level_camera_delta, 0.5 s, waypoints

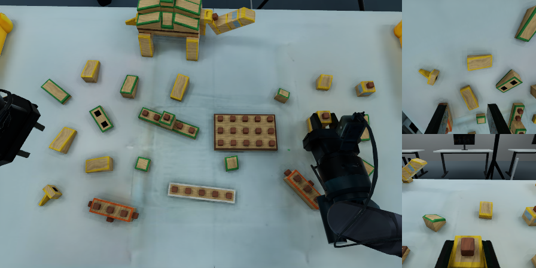R 301 567 208, -3 25 97, 100 0 2, 31. L -331 471 130, 0 100 0, 36 0 93, 47. Camera 623, 1 96 29, 100 -1 0

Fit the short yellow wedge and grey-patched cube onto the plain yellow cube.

R501501500499500500516 L500500500500500500501
